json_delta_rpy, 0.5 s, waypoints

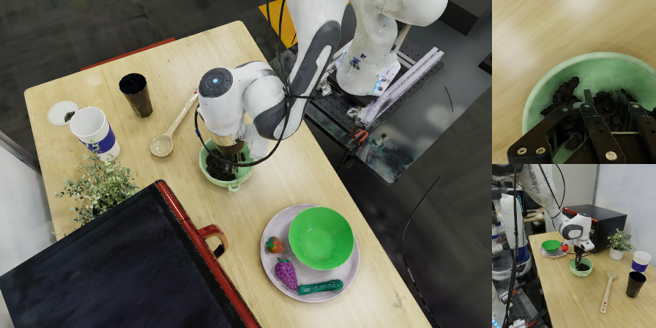R 509 -23 34, -6 7 -100, 80 60 -1, 29. Camera 795 338 940, -30 -34 -89, -74 68 -1

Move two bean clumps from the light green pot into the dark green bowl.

{"arm": {"position": {"x": -2.2, "y": 1.7, "z": 56.5}, "rotation": {"roll": 0.3, "pitch": -0.2, "yaw": 0.2}, "grip": 0.00}}
